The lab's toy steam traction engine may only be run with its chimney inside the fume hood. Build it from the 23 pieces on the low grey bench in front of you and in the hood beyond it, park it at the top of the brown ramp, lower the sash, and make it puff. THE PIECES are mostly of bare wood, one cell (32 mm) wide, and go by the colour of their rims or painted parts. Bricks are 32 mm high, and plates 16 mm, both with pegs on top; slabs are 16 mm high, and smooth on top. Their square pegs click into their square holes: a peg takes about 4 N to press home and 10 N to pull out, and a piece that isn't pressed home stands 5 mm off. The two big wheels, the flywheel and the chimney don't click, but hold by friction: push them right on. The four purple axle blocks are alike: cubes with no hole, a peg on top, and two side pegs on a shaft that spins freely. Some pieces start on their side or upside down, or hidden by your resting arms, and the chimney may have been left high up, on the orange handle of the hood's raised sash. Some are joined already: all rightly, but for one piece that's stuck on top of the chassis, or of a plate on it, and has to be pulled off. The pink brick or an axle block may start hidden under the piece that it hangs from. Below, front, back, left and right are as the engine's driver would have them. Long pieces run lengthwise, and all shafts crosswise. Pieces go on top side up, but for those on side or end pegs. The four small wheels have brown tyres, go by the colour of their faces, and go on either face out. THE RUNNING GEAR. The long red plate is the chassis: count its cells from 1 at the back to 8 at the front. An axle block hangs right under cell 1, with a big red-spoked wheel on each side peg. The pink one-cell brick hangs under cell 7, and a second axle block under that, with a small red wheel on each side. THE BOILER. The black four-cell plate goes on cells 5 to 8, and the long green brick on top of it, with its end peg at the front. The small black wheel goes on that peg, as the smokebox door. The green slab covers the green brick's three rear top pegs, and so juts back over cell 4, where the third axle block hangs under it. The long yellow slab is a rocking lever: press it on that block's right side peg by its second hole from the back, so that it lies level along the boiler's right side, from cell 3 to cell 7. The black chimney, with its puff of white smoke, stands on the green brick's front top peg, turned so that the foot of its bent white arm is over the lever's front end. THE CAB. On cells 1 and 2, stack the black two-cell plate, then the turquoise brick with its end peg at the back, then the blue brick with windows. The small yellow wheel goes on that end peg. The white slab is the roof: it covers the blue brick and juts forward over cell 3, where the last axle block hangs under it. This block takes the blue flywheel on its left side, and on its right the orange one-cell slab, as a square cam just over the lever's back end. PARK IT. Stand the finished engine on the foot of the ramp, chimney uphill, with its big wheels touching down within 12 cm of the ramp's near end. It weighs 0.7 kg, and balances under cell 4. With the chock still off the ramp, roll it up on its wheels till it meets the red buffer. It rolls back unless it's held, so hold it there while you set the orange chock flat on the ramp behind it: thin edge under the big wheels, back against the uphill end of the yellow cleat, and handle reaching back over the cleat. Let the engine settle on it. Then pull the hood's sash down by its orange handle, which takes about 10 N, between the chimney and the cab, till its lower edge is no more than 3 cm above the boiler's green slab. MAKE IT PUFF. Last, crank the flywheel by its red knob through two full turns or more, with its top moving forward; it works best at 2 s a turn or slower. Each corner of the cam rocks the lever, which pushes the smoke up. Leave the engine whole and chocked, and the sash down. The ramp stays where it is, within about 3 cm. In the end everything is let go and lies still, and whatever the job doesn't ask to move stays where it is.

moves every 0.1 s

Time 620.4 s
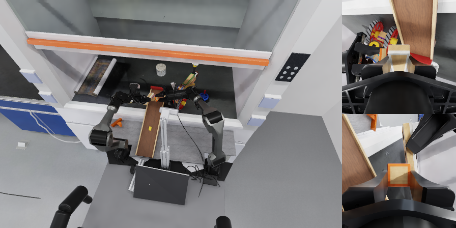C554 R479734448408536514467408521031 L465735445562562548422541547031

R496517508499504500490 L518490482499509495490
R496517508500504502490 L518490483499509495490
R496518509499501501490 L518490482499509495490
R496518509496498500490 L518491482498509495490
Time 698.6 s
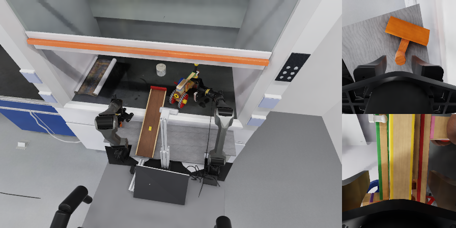C554 R539746492431518570514598489085 L413782428488599501535504594047

R496510512498502501500 L497511505
R499512509498502501500 L498508504
R500510509501502503500 L498504504
R500506510504502505500 L499502504
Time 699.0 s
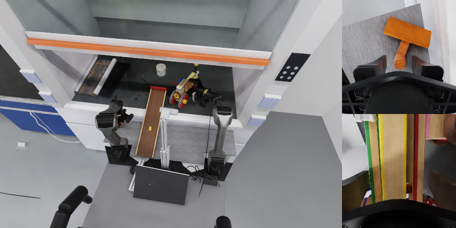C554 R538749494431517570512599488085 L412784428488599501535504594047

R496503511506502507500 L499501503
R494501511506501507500 L499500503
R494501510505500506500 L499500503
R495501508504500504500 L499500503
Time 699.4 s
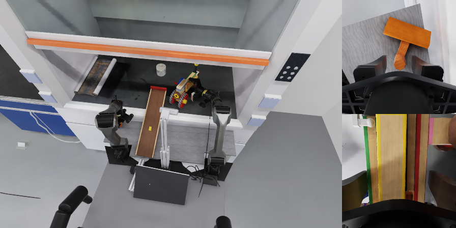C554 R536749497431508572506600494086 L412784428487599501535503594047

R495500507504500504500 L499500503
R494499507504500504500
R493499507505499505500
R495498505504499503500
